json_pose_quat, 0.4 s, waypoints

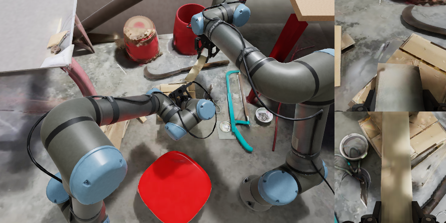R 626 -169 192, -32 19 -93, 50 87 1, 43. L 409 -7 106, 53 41 -74, 61 -79 0, 65. Camera -96 3 999, 46 1 -89, 1 -100 -1
{"right": {"position": [0.626, -0.169, 0.192], "rotation": [0.182, -0.255, -0.948, -0.052], "gripper": 0.043}, "left": {"position": [0.409, -0.007, 0.106], "rotation": [0.115, -0.883, -0.304, -0.339], "gripper": 0.065}}

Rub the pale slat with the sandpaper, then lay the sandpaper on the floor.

{"right": {"gripper": 0.003}, "left": {"position": [0.409, -0.008, 0.120], "rotation": [0.115, -0.883, -0.303, -0.339], "gripper": 0.025}}
